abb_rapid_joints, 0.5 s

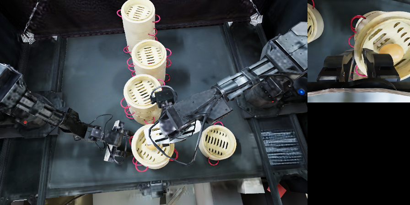R joints 23 18 -16 0 87 104, -183 -55 190, 0 1 -100, -17 99 1, 13. L joints -28 19 52 -16 -41 6, -174 68 27, -26 -82 -50, 95 -30 0, 42. Camera -290 -3 778, 37 -2 -93, -8 -100 -2
T_ROB_R: MoveAbsJ [23.4,17.6,-16.4,-0.4,87.4,104.5], vmax, fine, tool0;
T_ROB_R: g_MoveTo 12.5;
T_ROB_L: MoveAbsJ [-28.1,18.8,52.0,-15.8,-41.3,6.1], vmax, fine, tool0;
T_ROB_L: g_MoveTo 42.1;

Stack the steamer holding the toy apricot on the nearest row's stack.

T_ROB_R: MoveAbsJ [23.4,17.9,-17.6,-0.6,88.9,104.5], vmax, fine, tool0;
T_ROB_R: g_MoveTo 31.9;
T_ROB_L: g_MoveTo 0.0;
